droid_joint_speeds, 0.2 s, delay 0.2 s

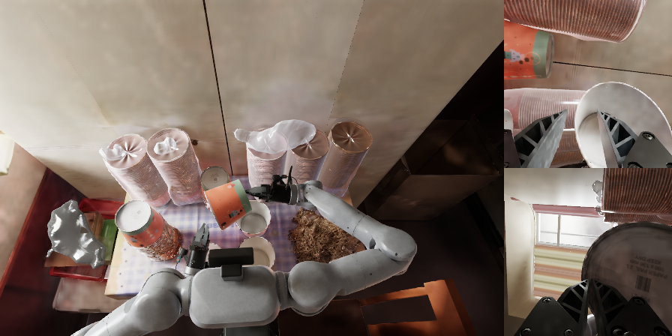R joints -8 -15 -11 -114 147 43 36, 339 -47 432, 5 99 14, 8 13 -99, 1. L joints 133 -35 -56 -130 -124 -32 -50, 268 119 288, 93 -28 23, -18 20 96, 34. Camera -92 -45 1283, 53 -2 -85, -6 -100 -1

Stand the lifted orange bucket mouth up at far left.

[-0.03, 0.01, 0.00, 0.00, 0.00, 0.01, 0.01, 1.00, 0.01, 0.00, 0.00, -0.01, -0.01, -0.02, 0.00, 0.59]
